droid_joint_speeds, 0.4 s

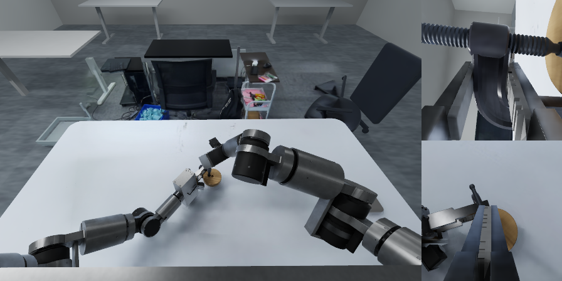R joints 152 -109 20 69 30 -79 -138, 493 -10 201, 47 33 -82, 57 -82 -1, 0. L joints -103 -98 155 -41 135 41 -65, 509 18 99, 80 -60 0, -4 -5 -100, 19. Torso joints 30. Base. Camera 81 -3 735, 68 -1 -74, -1 -100 0

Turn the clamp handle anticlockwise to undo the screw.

[0.01, -0.08, -0.09, -0.53, 0.05, 0.42, -0.17, 1.00, 0.00, 0.00, 0.00, 0.00, 0.00, 0.00, 0.00, 1.00, 0.000, 0.000, 0.000, 0.000]
